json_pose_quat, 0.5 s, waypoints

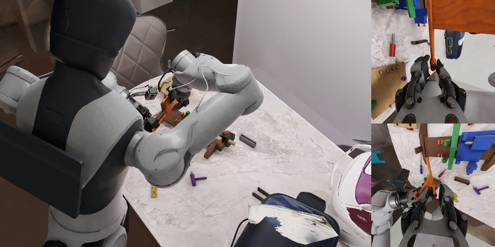R 445 -9 205, 14 33 -93, -14 -93 -35, 24. L 364 27 143, 1 -89 -45, -19 -45 87, 14. Camera -613 -669 1398, 60 35 -72, 50 -87 0
{"right": {"position": [0.445, -0.009, 0.205], "rotation": [0.173, -0.980, 0.081, -0.055], "gripper": 0.024}, "left": {"position": [0.364, 0.027, 0.143], "rotation": [0.520, 0.849, -0.080, 0.055], "gripper": 0.014}}

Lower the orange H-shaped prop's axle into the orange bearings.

{"right": {"position": [0.449, -0.007, 0.191], "rotation": [0.168, -0.981, 0.082, -0.057], "gripper": 0.025}, "left": {"rotation": [0.519, 0.849, -0.080, 0.055], "gripper": 0.000}}
